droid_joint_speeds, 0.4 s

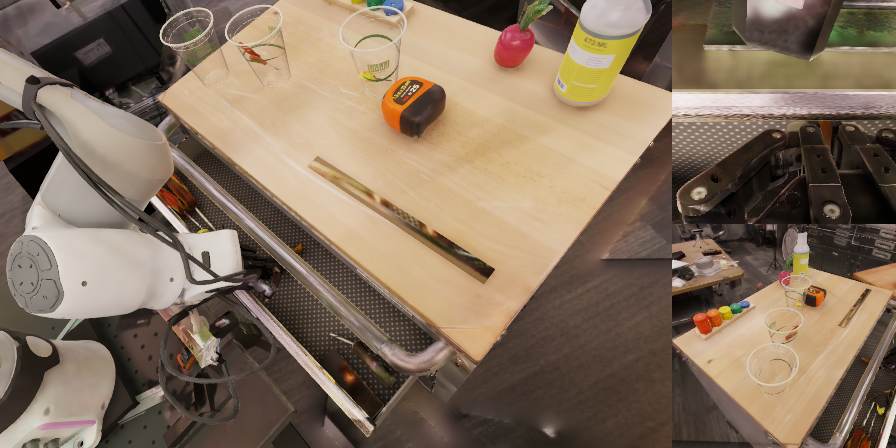R joints -91 -62 121 -166 148 124 -100, 329 -55 -103, 46 3 -89, -4 100 1, 9. Camera 320 -372 451, 20 46 -86, 71 -68 -20

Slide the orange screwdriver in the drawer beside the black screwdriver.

[-0.02, 0.03, -0.01, 0.00, -0.01, 0.02, -0.04, 1.00]
